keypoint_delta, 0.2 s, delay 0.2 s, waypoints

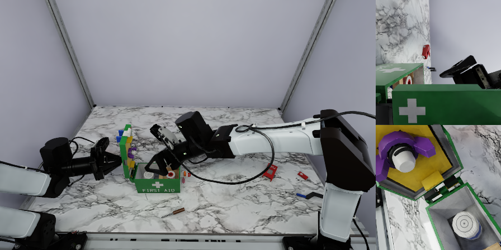R -96 482 381, -83 56 8, 35 41 84, 95. L -218 500 401, 95 11 30, 12 -99 -2, 5. Camera 643, 1 65 76, 100 -1 0

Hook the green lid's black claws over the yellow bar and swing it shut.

R500500499500500502500500502 L499507496499508501500497500
